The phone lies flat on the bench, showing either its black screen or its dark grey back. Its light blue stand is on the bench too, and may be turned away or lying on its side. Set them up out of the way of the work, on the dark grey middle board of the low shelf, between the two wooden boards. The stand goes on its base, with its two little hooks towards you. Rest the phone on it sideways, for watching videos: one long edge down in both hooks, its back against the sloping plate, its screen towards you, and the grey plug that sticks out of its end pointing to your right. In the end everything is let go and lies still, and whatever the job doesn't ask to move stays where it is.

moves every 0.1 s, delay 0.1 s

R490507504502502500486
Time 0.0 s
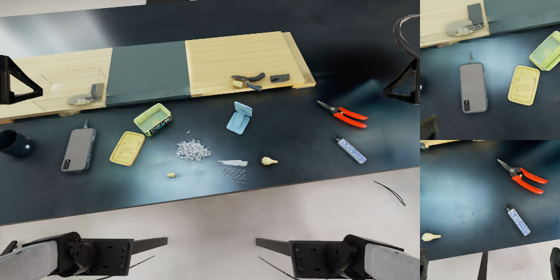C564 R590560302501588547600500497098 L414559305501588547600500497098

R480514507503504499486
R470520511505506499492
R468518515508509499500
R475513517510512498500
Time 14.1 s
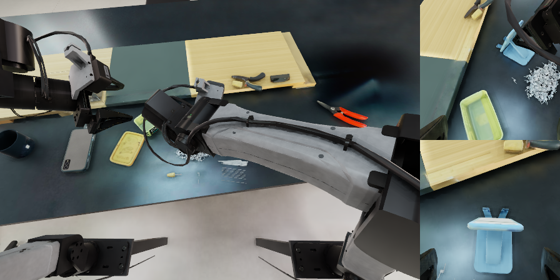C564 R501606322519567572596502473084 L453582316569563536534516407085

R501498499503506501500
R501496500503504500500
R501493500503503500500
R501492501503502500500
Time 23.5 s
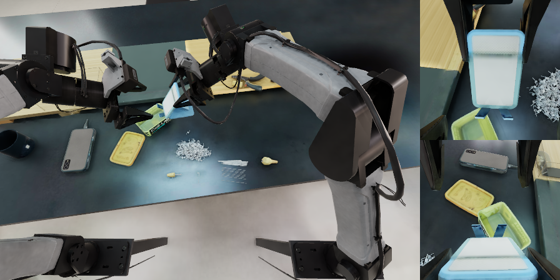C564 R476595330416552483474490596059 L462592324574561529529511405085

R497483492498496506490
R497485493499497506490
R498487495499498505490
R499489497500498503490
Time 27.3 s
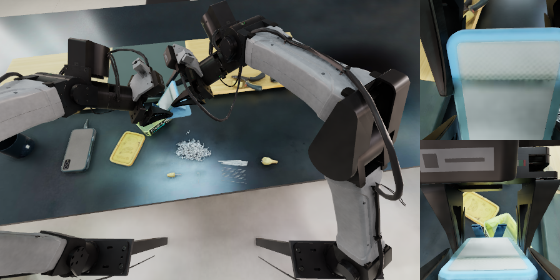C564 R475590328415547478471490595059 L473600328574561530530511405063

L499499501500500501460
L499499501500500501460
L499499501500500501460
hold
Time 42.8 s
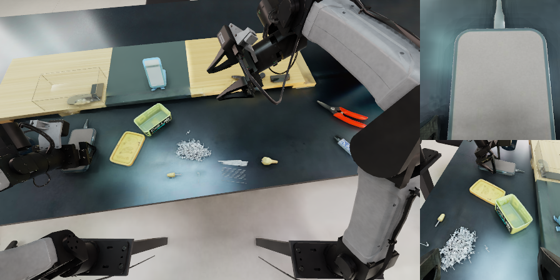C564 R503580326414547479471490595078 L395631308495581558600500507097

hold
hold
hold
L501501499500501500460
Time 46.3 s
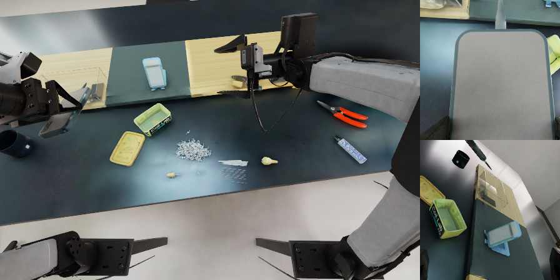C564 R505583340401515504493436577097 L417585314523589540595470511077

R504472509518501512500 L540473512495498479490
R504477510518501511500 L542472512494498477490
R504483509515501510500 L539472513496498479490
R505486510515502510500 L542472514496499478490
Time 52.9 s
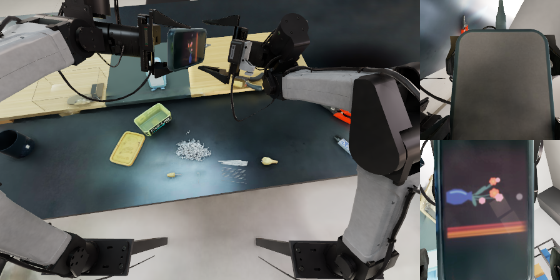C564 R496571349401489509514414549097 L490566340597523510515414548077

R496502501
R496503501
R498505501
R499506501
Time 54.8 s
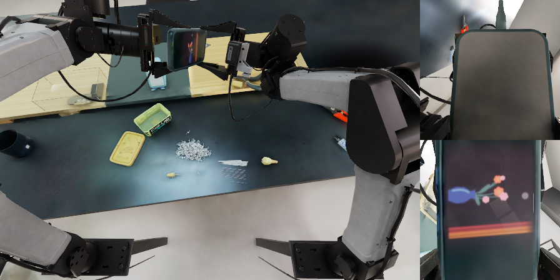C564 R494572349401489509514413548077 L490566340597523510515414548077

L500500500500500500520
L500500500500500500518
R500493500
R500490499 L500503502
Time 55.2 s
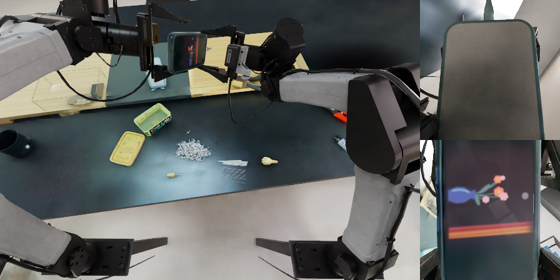C564 R494574349401490510514414549077 L490566340597523511515413548095

R500491499 L500503502
R500490499 L489501500
R500491499 L478498499
R500491499 L466495496500500502500
R500491499 L456491494502500503500
R500492499 L467490492503501503500
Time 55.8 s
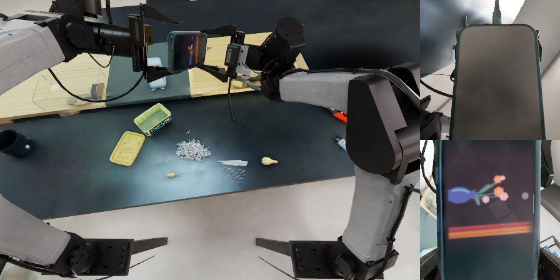C564 R494573349401490510514414549077 L484566340596524511516414549095

R500494498 L471493485505501506500
R500496498 L473497481507500510500
R500497498 L471498478510499515500
R500498498 L468498480514496518500
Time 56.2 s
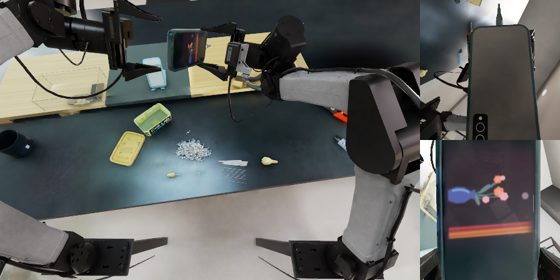C564 R494572349401489510514413548077 L474563338595528513520412544095

R495503501501503498490 L466501481515495521500
R490509504501507495490 L466505481515495523500
R483517508501513490490 L466510482513495523500
R477523511501518487490 L466515483512494524500
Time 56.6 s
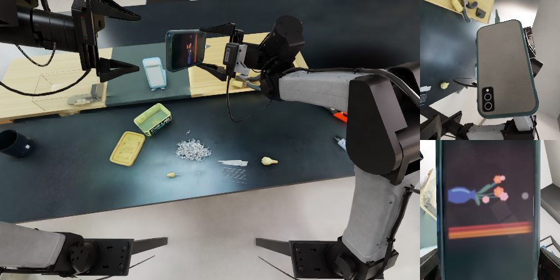C564 R493573350401491512514413547077 L465558332588540524533410529095

R475529513501522484490 L466517483511494524500
R476535515500524482490 L466516484511494524500
R478541517500525481490 L468514487510494521500
R481541519500525480490 L471514490508495519500
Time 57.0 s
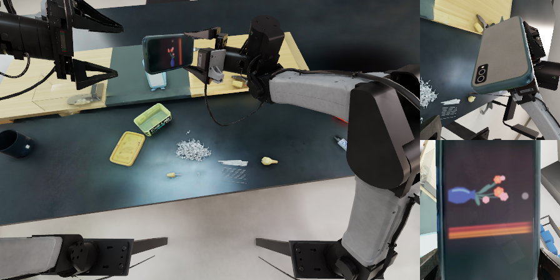C564 R484578353405502530511411544077 L456558326577552536549415518095

R482538519501525480490 L479515494504497514500
R482534519503525481490 L486514498501498510500
R481532520504524482490 L491515500498499506500
R481536521503524481490 L493514500497499505500
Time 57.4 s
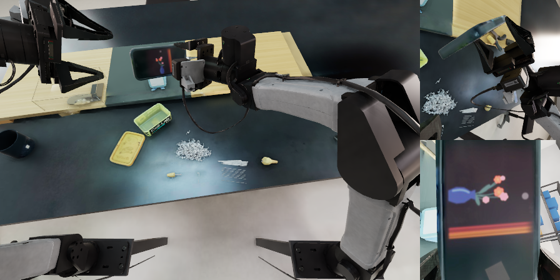C564 R476587356416518551506409542077 L451558324571556543557419512095

R481544521502524481490 L494513500497499504500
R483548520500523480490 L494513500497499503500
R491541516500517484490 L495511500497499502500
R495536516500514487490 L496508500
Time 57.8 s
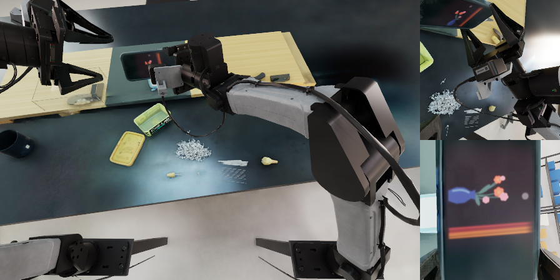C564 R468596360434531569499408540077 L450560324569559543559421514095

R498530516501511490490 L499504500
R495526516502509492490 L500503501
R495524513502507493490 L500502501
R495524510501504494490 L501502501
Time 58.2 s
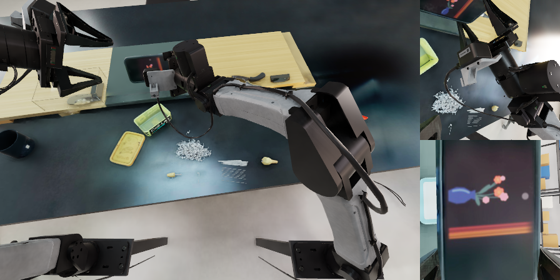C564 R468600365444535575497408540077 L450561324568560542560421514095

R493521506501501496490 L501502501
R493519505501499497490
R493518506502499497490
R493518506502499498490
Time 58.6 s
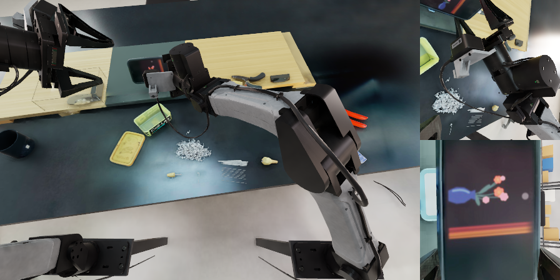C564 R467604367448537577495409541077 L450562324568560542560421515095

R494518506502499498490
R494516504
R495512503502498498490
R495509503502498499490
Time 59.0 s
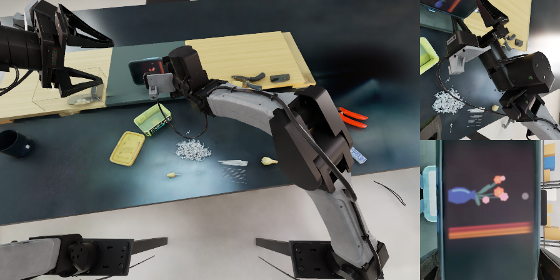C564 R467607368448537577495409541077 L450562324568560542560421515095

R495507502502498499490
R495508502
R495509502
R496509501
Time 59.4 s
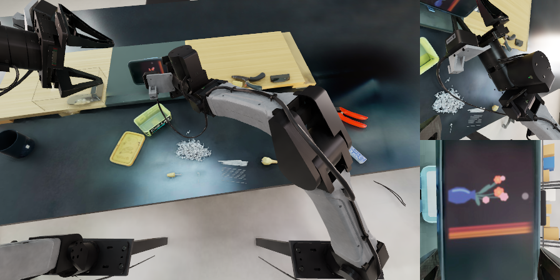C564 R467607368448537577494409540077 L450562324568560542560421515095

R497506501
R497500500
R498494501
R498493501
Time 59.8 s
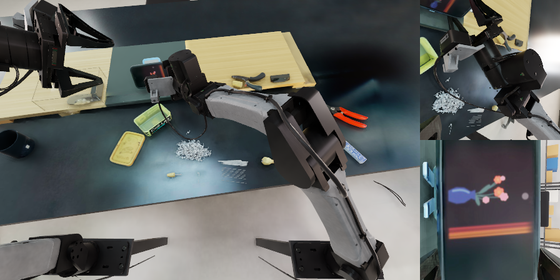C564 R466610368449538577492409540077 L450562324568560542560421515095

R498495500
R499497500
R499498500
hold
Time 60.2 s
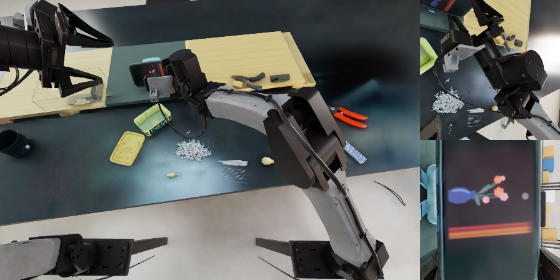C564 R466609369448537577493408539077 L450562324568560542560421515095

hold
hold
hold
hold
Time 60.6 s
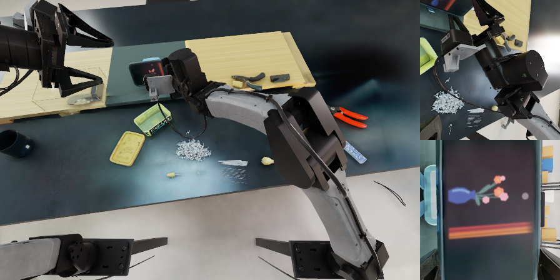C564 R466609369448536577493408539077 L450562324568560542560421515095

R498503502
R497507505
R496511508499499500490
R498518508
R500519506497499498490
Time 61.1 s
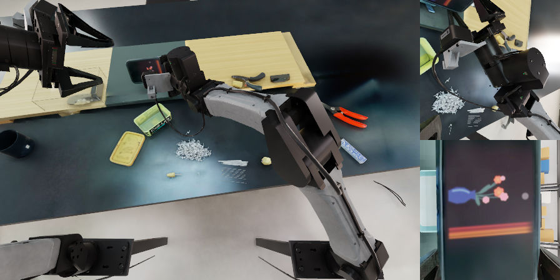C564 R464608370447534578495407537077 L450562324568560542560421515095

R502519504497499498490
R502516503
R503513502
R504514502
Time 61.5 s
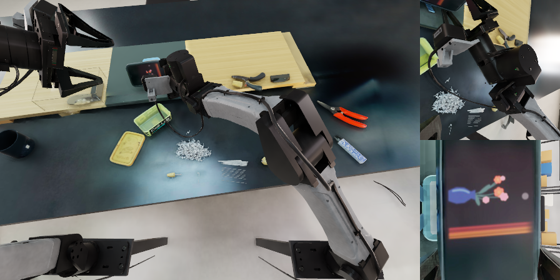C564 R463611371446535576494408538077 L450562324568560542560421515095

R505515501
R505514501
R505515500
R505517499
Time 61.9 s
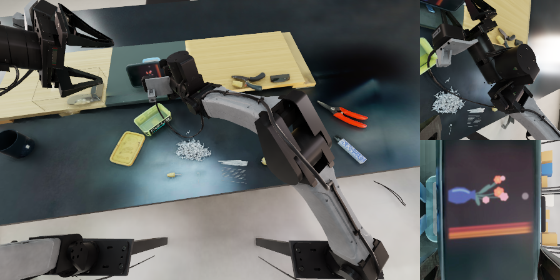C564 R462612371445535576494408538077 L450562324568560542560421515095

R505518499
R506519499
R506520499498501497490
R506520499498501497490
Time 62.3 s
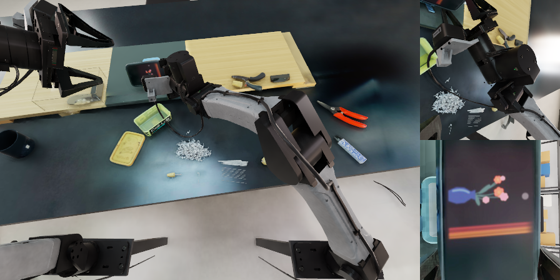C564 R462611371445534576495407537077 L450562324568560542560421515095

R506520498498501497490
R507520499498501497490
R506518499498501497490
R504511500
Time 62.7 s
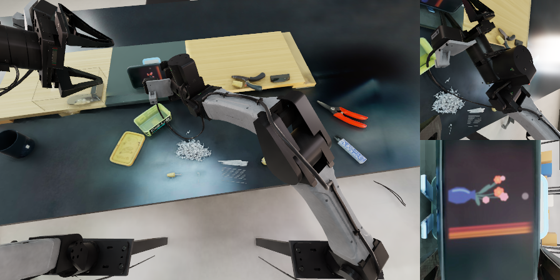C564 R463614370446535576493408538077 L450562324568560542560421515095

R503503501
R502502501
R502502501
R502502500
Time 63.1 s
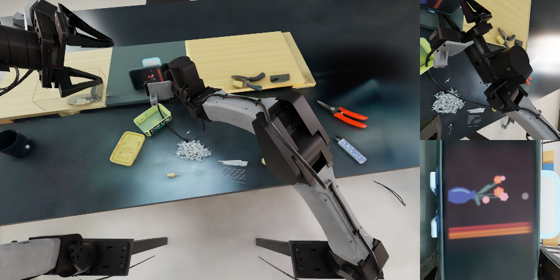C564 R463616370446536576493408538077 L450562324568560542560421515095

R502502500
R502502500
R502502500
R501502500
R502502500
R501502500
R501502500
R501500501499500499514
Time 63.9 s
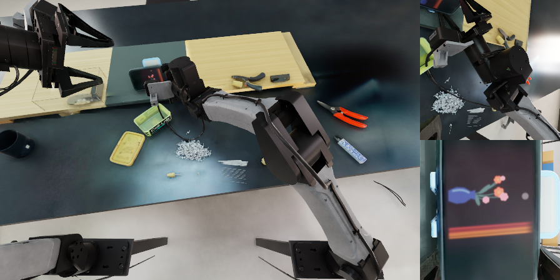C564 R463616370446536576493408538077 L450562324568560542560421515095

R501499501499500499513
R501499501499500500512
hold
R501501497
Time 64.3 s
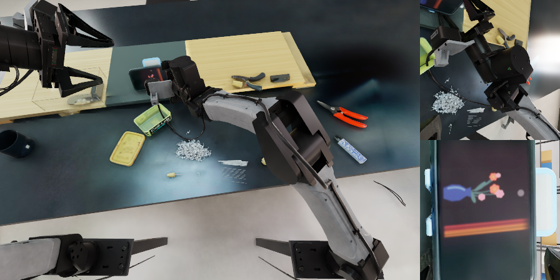C564 R464615371446535576494408538088 L450562324568560542560421515095

R502501494
R505500490
R508499486498499498500
R512494481497499497500
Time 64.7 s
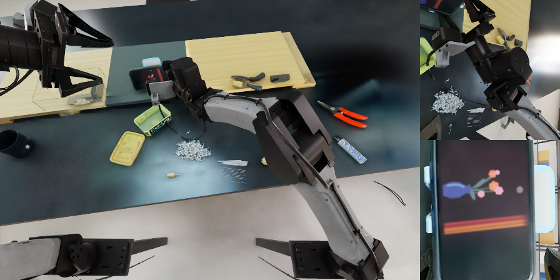C564 R465615370445533577495407536088 L450562324568560542560421515095

R514490477497499498500
R516482473497500498500
R517474471
R514469473
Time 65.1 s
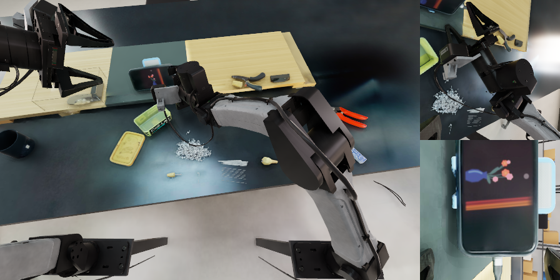C564 R470615363446537576492408539088 L450562324568560542560421515095

R512465476
R506471484
R501481490
R498490494
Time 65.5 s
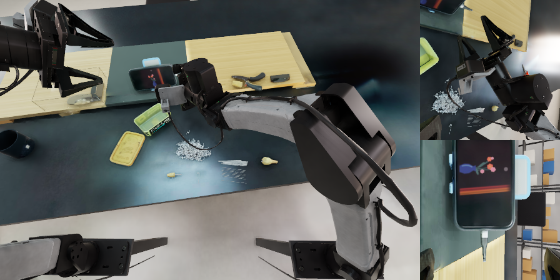C564 R475607358446536576493408539088 L450562324568560542560421515095

R499496495
R498495494
R498495494
R498495495
R498495495
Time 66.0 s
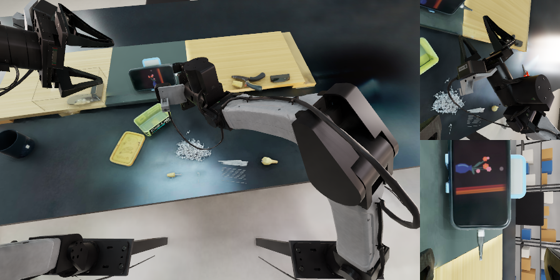C564 R475607358447536577493408539088 L450562324568560542560421515095

R498496496
R499499497
R500502499
R501504500
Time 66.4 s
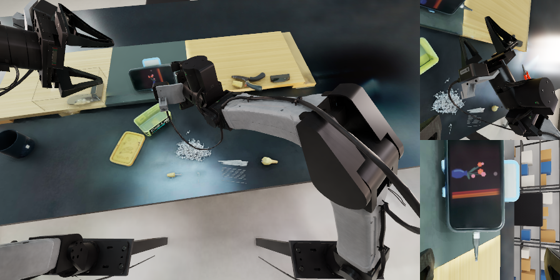C564 R474605357446536576493408539088 L450562324568560542560421515095

R501503500
hold
hold
hold
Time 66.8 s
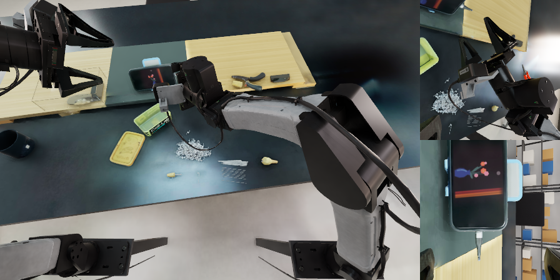C564 R474605357446537576493408539088 L450562324568560542560421515095

hold
hold
hold
hold
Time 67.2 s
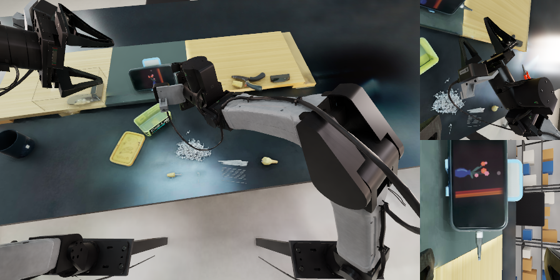C564 R474605357446537576493408539088 L450562324568560542560421515095

hold
hold
hold
hold
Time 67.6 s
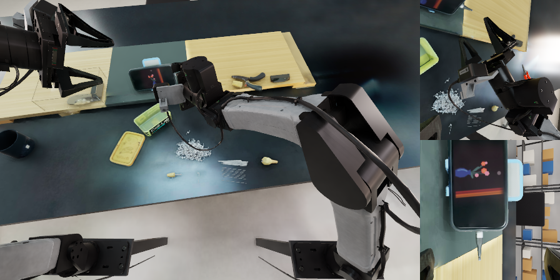C564 R474605357446537576493408539088 L450562324568560542560421515095

hold
hold
hold
